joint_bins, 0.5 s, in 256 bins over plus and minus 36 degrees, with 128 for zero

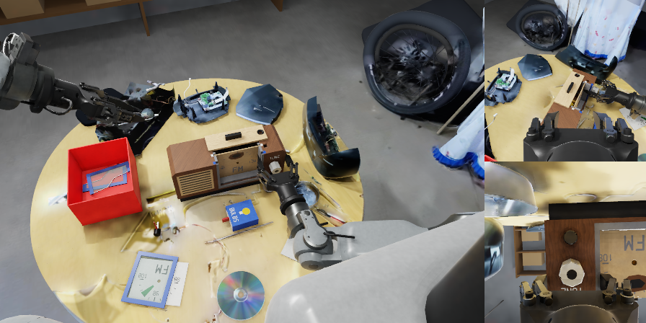R joints -40 60 -42 89 -147 -19 -67, 570 -93 106, 100 -7 -3, 7 100 0, 73. L joints -34 -34 57 -67 -48 29 78, 574 235 374, 13 -74 -66, -94 -31 16, 56. Camera -6 195 891, 58 -20 -79, -33 -94 0

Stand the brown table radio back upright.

135 133 132 116 136 127 136 91 128 128 128 128 128 128 128 160
